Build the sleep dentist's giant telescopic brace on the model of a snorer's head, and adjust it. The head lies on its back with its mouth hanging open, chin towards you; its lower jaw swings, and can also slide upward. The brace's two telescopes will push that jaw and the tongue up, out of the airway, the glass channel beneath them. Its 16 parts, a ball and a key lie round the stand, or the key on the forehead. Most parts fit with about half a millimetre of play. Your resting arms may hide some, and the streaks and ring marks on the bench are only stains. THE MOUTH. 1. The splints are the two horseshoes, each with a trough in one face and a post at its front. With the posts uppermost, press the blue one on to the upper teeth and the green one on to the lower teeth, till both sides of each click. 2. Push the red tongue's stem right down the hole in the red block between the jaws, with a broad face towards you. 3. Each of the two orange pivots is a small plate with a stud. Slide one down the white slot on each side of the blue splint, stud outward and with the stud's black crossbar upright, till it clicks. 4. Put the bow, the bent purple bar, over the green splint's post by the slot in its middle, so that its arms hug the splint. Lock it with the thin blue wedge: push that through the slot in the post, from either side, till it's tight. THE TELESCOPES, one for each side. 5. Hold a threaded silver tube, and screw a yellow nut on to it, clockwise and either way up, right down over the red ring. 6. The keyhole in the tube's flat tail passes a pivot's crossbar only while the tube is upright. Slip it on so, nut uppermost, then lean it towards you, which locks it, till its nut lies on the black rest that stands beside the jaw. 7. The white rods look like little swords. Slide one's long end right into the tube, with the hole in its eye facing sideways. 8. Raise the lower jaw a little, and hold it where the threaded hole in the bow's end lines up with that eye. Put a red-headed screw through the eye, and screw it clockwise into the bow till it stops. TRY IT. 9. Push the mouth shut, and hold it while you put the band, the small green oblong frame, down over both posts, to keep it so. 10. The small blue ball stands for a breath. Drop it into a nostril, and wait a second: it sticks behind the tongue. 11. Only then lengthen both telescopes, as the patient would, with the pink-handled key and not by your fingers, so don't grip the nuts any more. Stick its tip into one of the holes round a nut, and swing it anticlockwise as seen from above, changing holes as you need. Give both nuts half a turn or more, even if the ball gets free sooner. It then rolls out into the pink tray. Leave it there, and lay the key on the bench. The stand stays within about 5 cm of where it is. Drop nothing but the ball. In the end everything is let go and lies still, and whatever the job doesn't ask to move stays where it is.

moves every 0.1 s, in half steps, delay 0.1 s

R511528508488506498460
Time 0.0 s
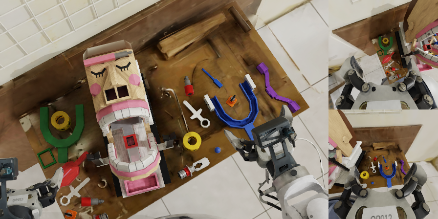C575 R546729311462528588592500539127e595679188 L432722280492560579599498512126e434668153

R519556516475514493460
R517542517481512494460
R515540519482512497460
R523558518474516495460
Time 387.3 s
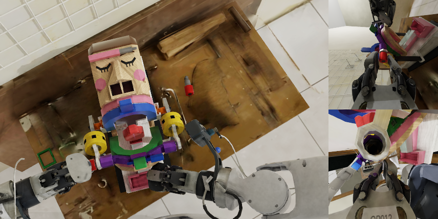C575 R490729277409537519537593494000e612659269 L465721281591503541501600491024e398655212

hold
L500500500500500500512
L500500500500500502512
L500500500465500492508
L500500498430500483500e488488490
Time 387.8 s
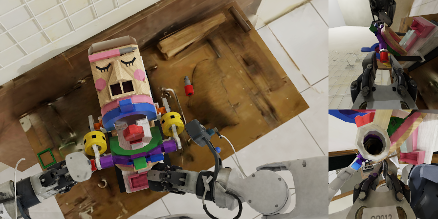C575 R490729277409537519537593494000e612659269 L465722281591505542504598480035e397654211

L499498496420502481500e487486492
L498494500420500479500
L498496500420500479500
L498498500420500479500
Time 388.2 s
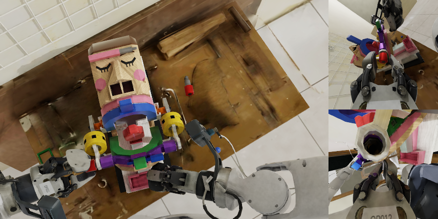C575 R490729277409537519537593494000e612659269 L465721282592514536517568428035e395652211

L496500497455502490500
L498502500490502498500
L501502496
L501502496
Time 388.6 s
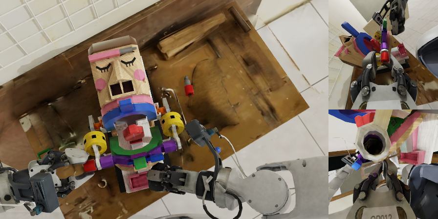C575 R490729277409537519537593494000e612659269 L465721282593516532520552417035e395651213

L501502496
L501504496
L499504496
L501502496
L501502496
L501502496
L499504496
L499504496
L499504496
L501502496
L501502496
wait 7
L498502500500500500487
L498504500500500500487
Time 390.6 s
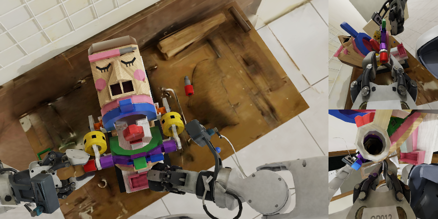C575 R490729277409537519537593494000e612659269 L465721281593516532520551417033e395651213

L498504500500500500491
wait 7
L502500498
L502498498
L502498498535500508500
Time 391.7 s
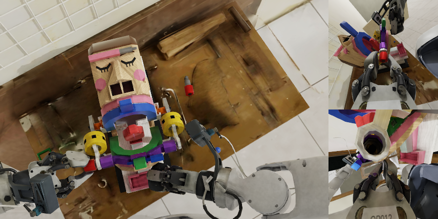C575 R490729277409537519537593494000e612659269 L465722281593516532520552417025e395651213

L500498498570500517500
L502498498580500519500
L502496500580500519500
L500498502580498519500
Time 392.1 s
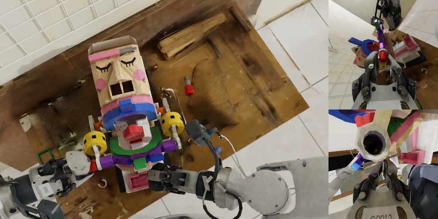C575 R490729277409537519537593494000e612659269 L465722281592510538511586451024e396653211

L502498502582498519500
L502498502547500511507
L502498502510500502500e506512489
Le502508488
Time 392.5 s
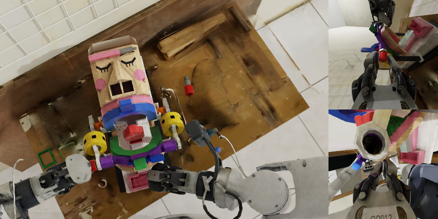C575 R490729277409537519537593494000e612659269 L465722280591503541501600491026e398656210

L500496502
hold
hold
hold
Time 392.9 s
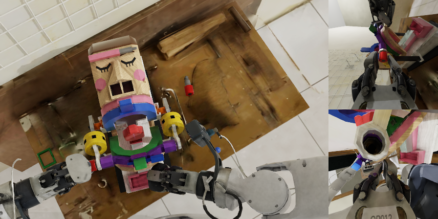C575 R490729277409537519537593494000e612659269 L465722281591503541501600491025e398657209

hold
L502498502502500500514
L502498502502500500511
L500500502465500492507
L500500502430500481500
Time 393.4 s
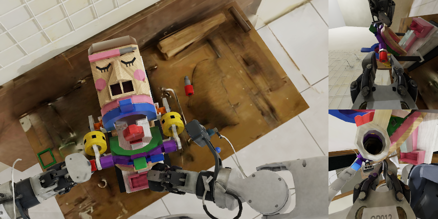C575 R490729277409537519537593494000e612659269 L465722281591504541502599486036e398656208

L498496500420500479500e489486494
L500498498420500479500e491490496
L498494502420500479500
L498496502420502479500
